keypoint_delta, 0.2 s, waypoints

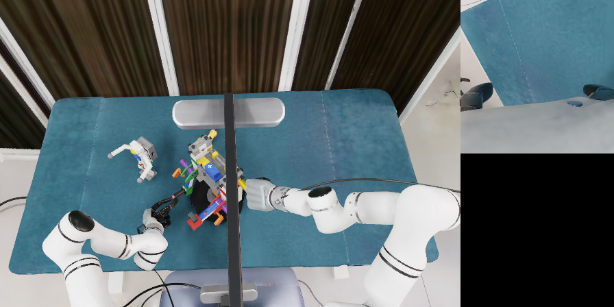R 124 992 410, 53 84 14, -84 49 23, 102, tips -15 70 143, -23 159 148, -24 69 86, -40 74 74, -55 78 62. L -197 1154 476, 60 14 79, -59 74 32, 35, tips -12 93 124, 3 124 151, 10 72 83, 28 75 80, 45 79 71. Camera 1238, -1 87 49, 100 1 0

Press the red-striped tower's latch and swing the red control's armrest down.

R476503487492515507474506494t500501500i500500500 L486488481487515503499505504i500500500
